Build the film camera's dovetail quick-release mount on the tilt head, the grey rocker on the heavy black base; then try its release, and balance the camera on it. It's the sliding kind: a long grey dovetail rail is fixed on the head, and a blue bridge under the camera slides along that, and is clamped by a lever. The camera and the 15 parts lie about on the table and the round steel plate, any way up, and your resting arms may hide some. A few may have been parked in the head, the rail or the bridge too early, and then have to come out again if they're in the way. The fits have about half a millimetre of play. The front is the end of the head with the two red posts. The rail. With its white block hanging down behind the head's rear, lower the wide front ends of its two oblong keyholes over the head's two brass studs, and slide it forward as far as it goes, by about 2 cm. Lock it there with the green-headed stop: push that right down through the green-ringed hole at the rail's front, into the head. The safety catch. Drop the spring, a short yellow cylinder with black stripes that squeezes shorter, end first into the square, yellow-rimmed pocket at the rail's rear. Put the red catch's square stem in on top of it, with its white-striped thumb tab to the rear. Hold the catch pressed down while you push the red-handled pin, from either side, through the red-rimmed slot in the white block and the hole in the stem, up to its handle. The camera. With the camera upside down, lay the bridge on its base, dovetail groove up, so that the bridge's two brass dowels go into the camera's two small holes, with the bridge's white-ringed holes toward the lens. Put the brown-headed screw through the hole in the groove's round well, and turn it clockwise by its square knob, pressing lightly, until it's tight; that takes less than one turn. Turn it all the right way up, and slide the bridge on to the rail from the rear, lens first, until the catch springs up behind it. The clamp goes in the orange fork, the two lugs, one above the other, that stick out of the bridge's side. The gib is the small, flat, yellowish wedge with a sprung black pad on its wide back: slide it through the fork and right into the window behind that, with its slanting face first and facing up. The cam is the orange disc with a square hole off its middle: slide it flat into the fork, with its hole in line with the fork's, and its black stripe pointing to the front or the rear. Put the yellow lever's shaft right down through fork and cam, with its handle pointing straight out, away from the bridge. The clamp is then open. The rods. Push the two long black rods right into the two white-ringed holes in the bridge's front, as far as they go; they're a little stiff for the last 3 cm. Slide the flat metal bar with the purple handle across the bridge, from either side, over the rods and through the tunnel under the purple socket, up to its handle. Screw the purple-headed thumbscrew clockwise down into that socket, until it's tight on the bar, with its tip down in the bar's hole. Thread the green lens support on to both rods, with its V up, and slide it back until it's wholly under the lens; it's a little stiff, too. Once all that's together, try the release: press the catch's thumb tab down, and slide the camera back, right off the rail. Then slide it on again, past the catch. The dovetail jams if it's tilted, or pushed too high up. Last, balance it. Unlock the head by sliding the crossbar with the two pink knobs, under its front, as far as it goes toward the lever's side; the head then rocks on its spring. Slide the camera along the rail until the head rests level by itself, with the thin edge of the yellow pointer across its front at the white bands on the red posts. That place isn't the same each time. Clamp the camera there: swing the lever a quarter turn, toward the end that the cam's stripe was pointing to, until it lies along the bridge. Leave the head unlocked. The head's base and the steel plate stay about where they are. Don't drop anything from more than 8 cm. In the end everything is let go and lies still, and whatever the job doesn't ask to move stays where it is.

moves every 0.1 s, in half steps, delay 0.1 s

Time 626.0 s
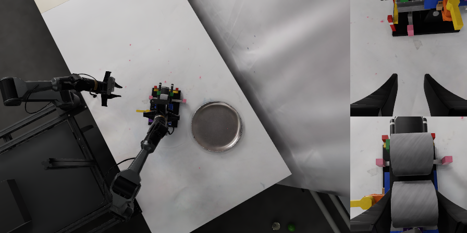C580 R489827313504586552600501491052 L438832338564577506492514401037

R501516498496502503518 L554524587528476483500
R494526490493500505500 L579518535509494468500
R492530486490500506500 L606524490493512455500
R492510473490500506500 L611532436472526452500
R493490459491500504500 L600534398455534457500
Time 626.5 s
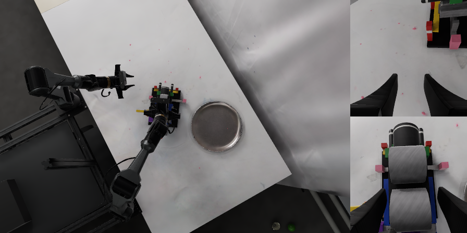C580 R490825315506584555599500490073 L453840351572566522506526404037

R492496461488500505500 L573532394452532471500
R494516465485500506500 L553532401458530481500
R494538469483500506500 L531518437474518490500
R497542473483500506500 L514506467487510495500
R496540475485500506500 L506498485493504496500
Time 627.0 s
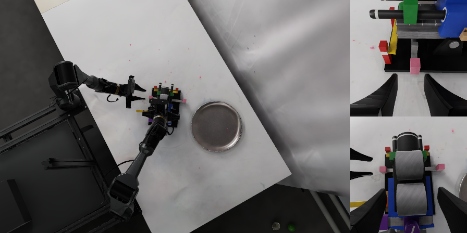C580 R490818314506582557599499490073 L465847335583556494491502400037

R496540475485500506500 L503498490
R496540475485500506500 L502498492
R497540476484500505500 L502498492
R497542476484500505500 L502498492
R496542475485500506500 L502498492
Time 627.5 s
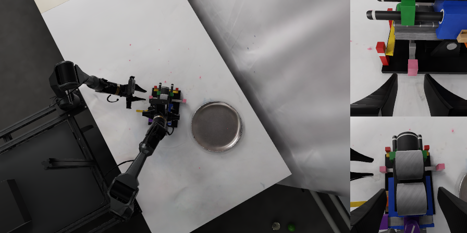C580 R490818314506582557599500490073 L465847335583555493491500400037

R496540475485500506500 L501498494
R496540475485498506500 L501498494
R497540476485500506500 L501498494
R497540476485500506500 L501500494
R495540476485500506500 L500500496
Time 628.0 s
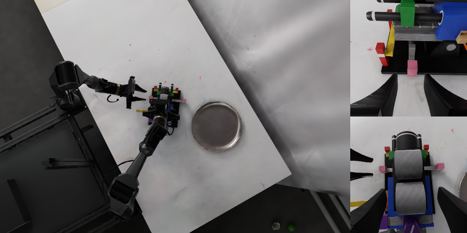C580 R490818313506582556599500489073 L465847335583555492491500400037

R495540476485500506500 L500500496
R495540476485500506500 L500500496
R495540476485498506500 L500498496
R495540476485498506500 L500498496
R496536479486498504500 L500498496
R496534482486500504500 L500498496
R496534482486500504500 L500498496
R496532482488498505500 L500500496
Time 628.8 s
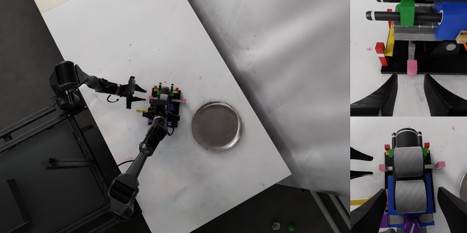C580 R490819313506583555599500489073 L465847334583555492491500400037

R495532484488498505500 L500498496
R495532484488498505500
R495532484488498505500
R497530485488500505500
R497530485489500503500 L506502497
R497530485489500503500 L511506497
R496530486489498503500 L511506497
R496530486491498504500 L514508496
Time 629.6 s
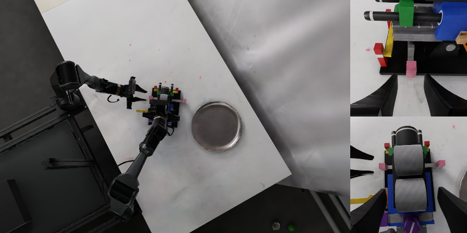C580 R490820312506584555599500489073 L466848334583555491490499400037

R496530486491498504500 L515508497
R497530485489500503500 L513506501
R497530485489500503500 L515506502
R497530485491500504500 L515508502
R496530486491500504500 L513506501
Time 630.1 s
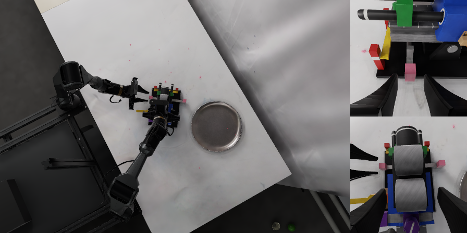C580 R490820312506584555599500490073 L469849333583555491490499401037

R496530486489500503500 L513506501
R498528487491500504500 L516506500
R498528487491500504500 L514506499
R498528487491498504500 L514506499
R498528487491500504500 L515508502
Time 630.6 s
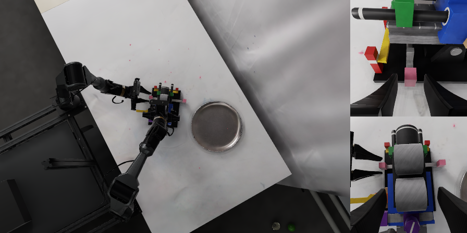C580 R490820312506584554599500490073 L471851333583555491490498401037

R498528487491500504500 L513506501
R498528487491500504500 L509504500504500497471
R498528487491500504500 L504502500504500497471
R498528487491500504500 L503500502503500499485
R498528487491500504500 L502500501503500499492
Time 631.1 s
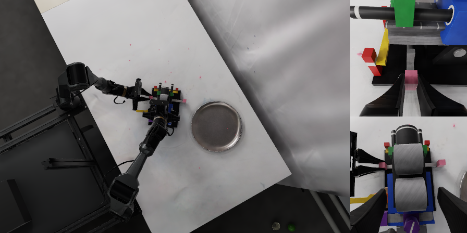C580 R490820312506584554599500489073 L473852333583555491490499400016

R498526487491500504500 L503500502501500498492
R497524489492500502500 L500500500500500500492
R498518492495498502500
R498512495
R499510497
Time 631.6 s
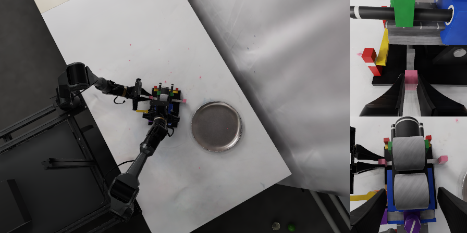C580 R489822311505585552599501489073 L473852333583555491490499400016

R499508497
R499508497
R499508497 L495500502
R499508497 L489502503
R499508497 L489502503
R499508497 L484502500
R499506497 L478502502
L478502502501500503490
L477504503
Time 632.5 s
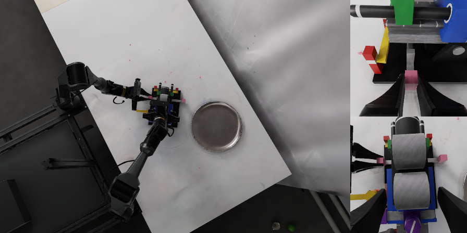C580 R489823311504586552599501490073 L471852333584554491490499401016

L476504503
L476504503
L474506502
L473506503
L476506503
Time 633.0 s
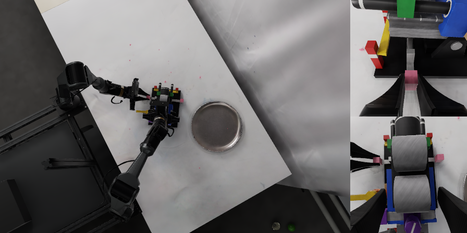C580 R489823310504586551599501490073 L469852333584554491490499401016

L477510501499500506490
L477512501501498507490
L478512502501498507490
L481512501499500506490
L482510499499500506490
L483510502499498506490
L483510502499498506490
L483510502499500506490
L483510502499500506490
L483510502499498506490
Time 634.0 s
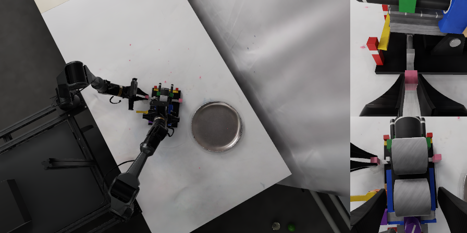C580 R489823310504586551599501490073 L467852333583554491490499401016

L484512500499498506490
L484512500499498506490
L484510500499498506490
L484512500499500506490
L484512500499500506490
L484510500499498506490
L484512500499498506490
L484512500499498506490
L484510500499500506490
L484510500499500506490
L484512500499498506490
L484512500499498506490
L484510500499498506490
L484510500499500506490
L484510500499500506490
L484512500499498506490
L484512500499498506490
R501506503503500499500 L493504501501500503490
R501512507505500498500 L503498499501502498490
R501518510510500499500 L500500500500500500519
R503518515514500499500 L500500500500500500519
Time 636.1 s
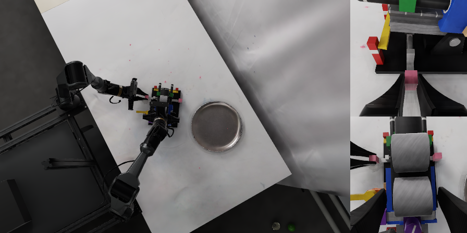C580 R489825310504586551600501491073 L467852333583554491490499401018

R501510514513500498500 L498502499500500500513
R502500513508502498500
R501494510505502498463 L485492503
R501494507504502500463 L473484503
R501494507504502500477 L469482503
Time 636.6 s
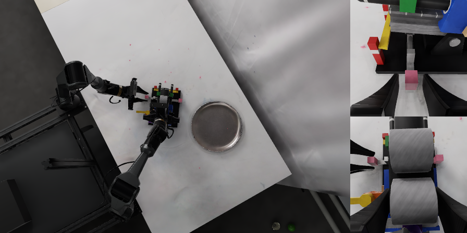C580 R489828311504584555600500491054 L467851334584554491490499401033

R501494507504502500489 L469484503
R501494507504502500489 L473488503
R501494507504502500488 L475492504
R501494507 L476494503
R501494507 L476496503
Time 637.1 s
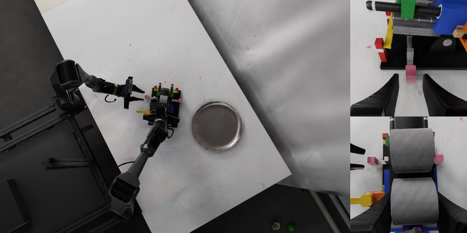C580 R489828311504584555600500492048 L462847334584553491489500401033

R501494507 L476496503
R501494507 L477496503
R501494507 L483498502
R501494507 L487502499
R501494507 L488504500
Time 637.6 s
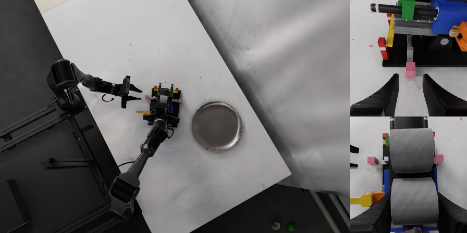C580 R489828311504584555600501492048 L460846334584553490489500401033

R502494505 L490504501
R502494505 L491504500
R502494505 L490504501
R502494505 L492504502
R503494504 L491504500
R503494504 L491504500
R503494504 L493504501
R502494505 L491506500
R502494505 L491506500
R503494504 L491504500
R503494504 L491504500
R503494504 L493504501
R503494504 L493504501
R502494505 L491506500
R500494504 L493504501
R501496503 L493504501
R503496504 L491504500
R503496504 L491504500
R503496504 L493504501
R503496504 L493504501
R503496504 L493504501
R501496503 L493504501
R500496509498500499490 L493504501
R499496513496500500490 L493504501
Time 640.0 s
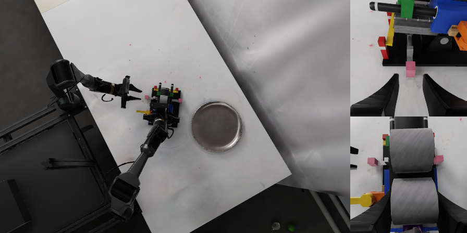C580 R489828311504583555600501491048 L459846335584553491489500401033

R499496513 L494504499
R499498513493500501490 L497502501
R501498514491500500490
R499498513491500500490
R500498512491500500490
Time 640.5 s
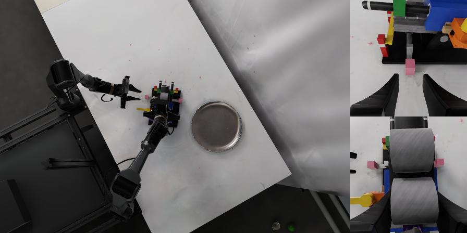C580 R490827314504585553600501491048 L459846334584554491489499401033

R500498512491500500490
R500498512491500500490
R499498506494500499490
hold
hold
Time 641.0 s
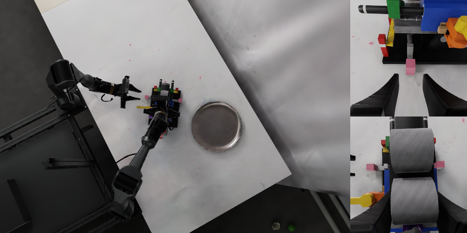C580 R490828317504587550600500491048 L459846335584554491489499401033

hold
R499498497497500501520
R499498497497500501520
R499500497497498501514
R498506492
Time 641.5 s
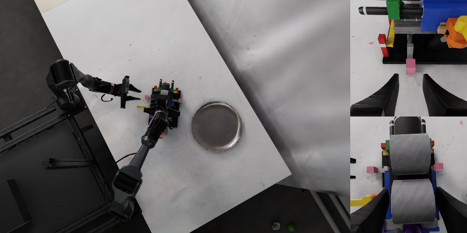C580 R490826318505586551599500490066 L459846335584554491490499401033

R496510491496498500500
R495512488493498501500
R495512488493498501500
R496512486493496501500
R496512486493496501500
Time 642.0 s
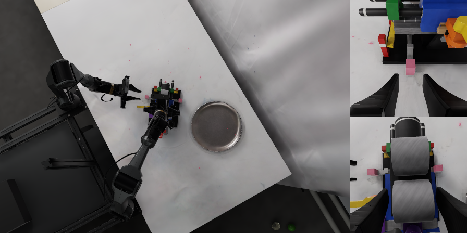C580 R490826318505586551599500489067 L459846335584554491490499401033

R498512487493496501500
R498512487493496501500
R498512487493496501500
R496514486493496501500
R496514486493496501500
R497514485493496501500
R496514486493496501500
R496514486493496501500
R497514485493496501500
R497514485493496501500
R496514486493496501500
R496514486493496501500
R496514486493496501500
R496514486493496501500
R497514485493496501500
R496512486493496501500
R496512486493498501500
R497512489493498501500
R497510489495498502500
R497510489
R497510489495498502500
R497510489495498502500
R497510489495498502500
R497510489495498502500
R497510489495498502500
R494510490495498502469
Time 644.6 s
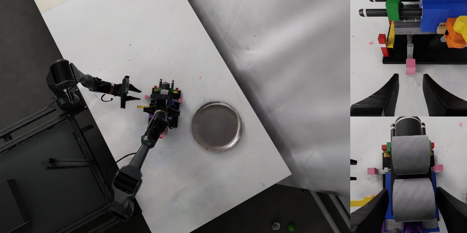C580 R490826318505586551599500490067 L459846335584554491490499401033

R496510491495498502469
R497506494496498500482
R498506495497498501488
R498506495497498501488
R498506495496498500488
R497506494
R497506494
R498504495500500500490
R499500493
R500498491503500499490
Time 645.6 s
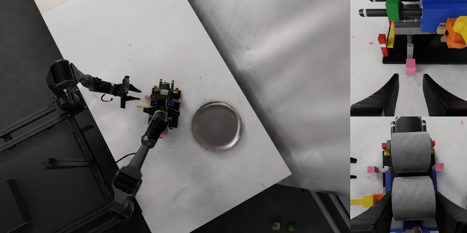C580 R490826318505586550600500490048 L459846335584554491490499401033

R500496491505500498490
R501494489507502499490
R501492489507502499490
R502494492
R501494494
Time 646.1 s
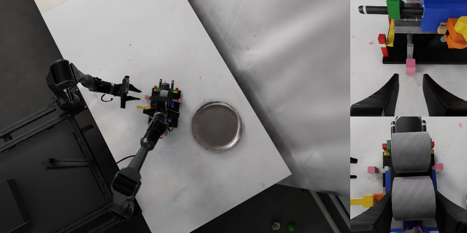C580 R490826317506584553600500490048 L459846335584554491490499401033

R503494495
R503494495
R503494495
R503494495
R503494495
R503494495
R502494497
R502494497
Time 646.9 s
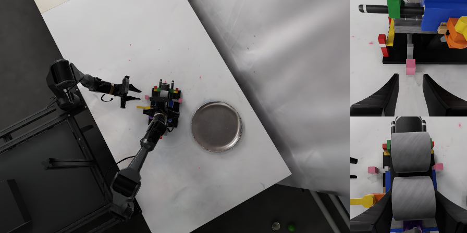C580 R490826317506584554599500490048 L459846335584554491490499401033

R502494497
R502494497
R501494498
R501496498
R501494498
R501494498
R501494498
R501494498
R501496498
R501496498
R503496499
R503494499
R503494499
R503496499
R503496499
R503496499
R503496499
R502496497
R501496494
R501496494
R502496497
R501496498
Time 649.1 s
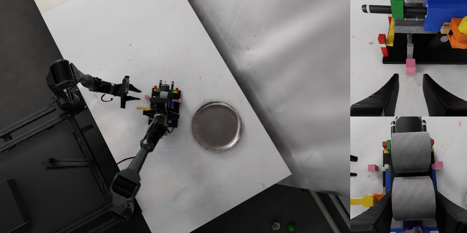C580 R489826315505584554599500490048 L459846335584554491489499401033

hold
R502496501
R502496501
R502496501
R502496501
R502496501
R502496501
R502496501
R501496503
R501496503
R501498503
R501498503
R501496503
R501496503
R501496503
R501496503
R501496503
R501496503
R501496503
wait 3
R501498503501500498522
R502498501501500498522
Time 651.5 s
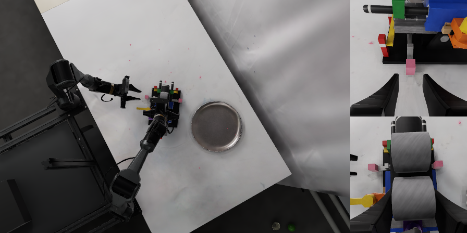C580 R489826315506584554599500490051 L459846335584554491489499401033

R501500503501500498515
R498508503
R498512503
R498512503
R498512503
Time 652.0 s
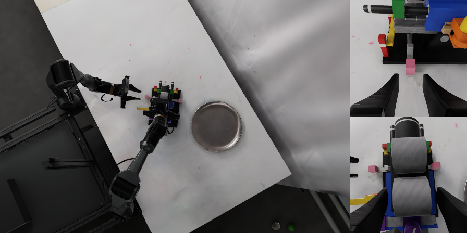C580 R490824315506583555599500489069 L459846335584554491489499401033

R498512503
R498512503
R497502496
R495492488
R495480481
R494472474
R495484476
R495500484494500503500
R495510488494500503500
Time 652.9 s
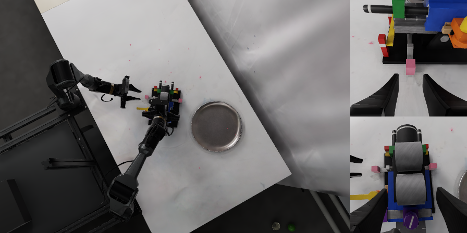C580 R490819313507583556599499489069 L459846335584554491489499401033

R496512491494500503500
R497510494
R497508494
R498508495
R497508496
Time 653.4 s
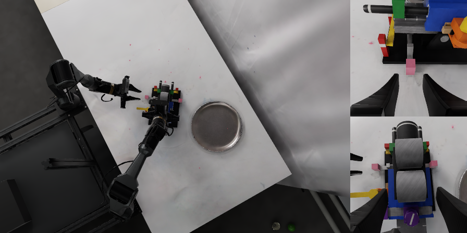C580 R489819312507583555599499489069 L459846335584554491489499401033

R497508496
R497508496
R497508496
R497508496
R497506496
R499506497
R499506497
R500504500
R500504500
R500504500
R500504500
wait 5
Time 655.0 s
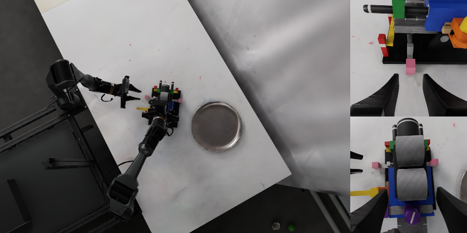C580 R489819312506584554599500489069 L459846335584554491489499401033

hold
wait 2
R499480493 L482490515
R498460483 L464480532
R500436491506496494500 L441470552502500501500
R501412503511492488500 L425466561
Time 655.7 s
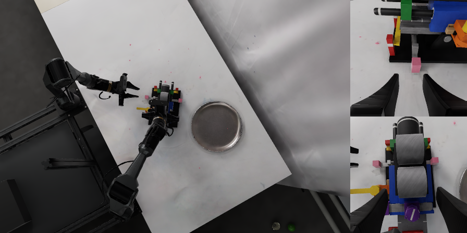C580 R489818311505585553599500489069 L455844339584553492491500400033

R479416534510468474460 L429468554
R455430557503444461460 L438474541500504504500
R424474567489422450460 L463486521498504503500
R403520567476410448464 L483496509
R395566549465408451477 L497498505
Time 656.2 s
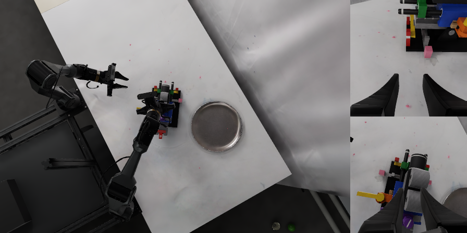C580 R483804320507582557596479519014 L443838348584554491490500401033

R392590534459410454495 L504494505
R407600510460424464500 L505494503
R424602492462440474500 L507494504
R452590483469462485500 L507494504
R474578481476478494500 L507494504
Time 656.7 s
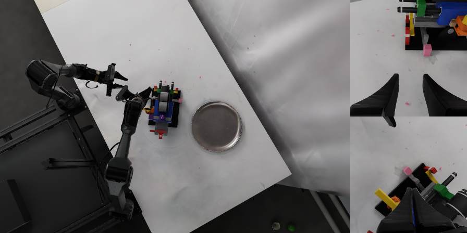C580 R463823325502593536564471572000 L443838348583555491489499401033

R490568490483490497500 L504494505
R494568499487494499500 L504494505
R495548502491496500500 L505496503
R495526502 L505496503
R494504503 L503496502
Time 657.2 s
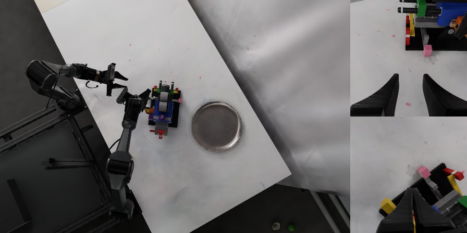C580 R462836323502597525560479577000 L443838348583555491489499401033

R494496503 L503496502
R494496503 L503496502
R493496505 L503496502
R494496503 L503496502
R494496503 L503496502
R494496503 L503496502
R494496503 L503496502
R494496503
R495496504
R496498503
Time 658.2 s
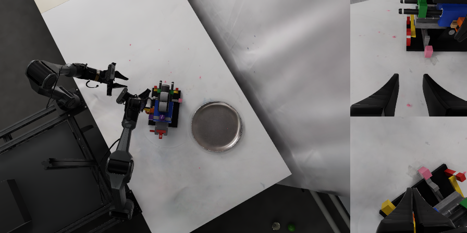C580 R462837323502597525559479578000 L443838349584554491489500401033

hold
hold
hold
hold
R500498491
R500498484
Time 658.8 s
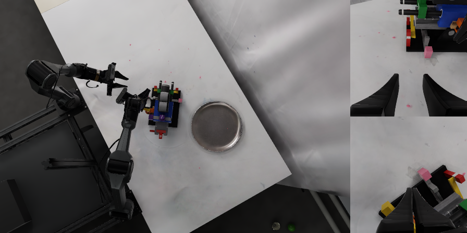C580 R462837323502597525559479578000 L443837349584554491489500401033

R501498487
R496498486
R493498484
R493498487
R492500486
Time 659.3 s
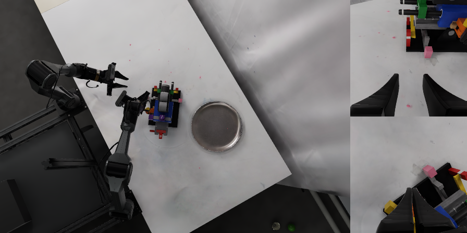C580 R461837320502597525558479578000 L443837349584554491489500401033

R491502483
R494502485
R497502485
R498502483
R499500486
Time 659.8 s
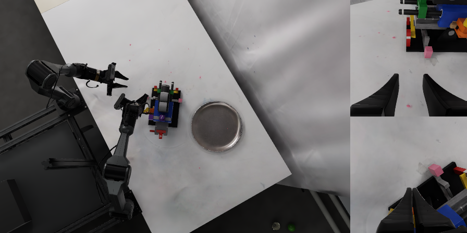C580 R459838317502597525558478579000 L443837349584554491489500401033

R503502483
R504502480
R505502482
R506504481
R508506477
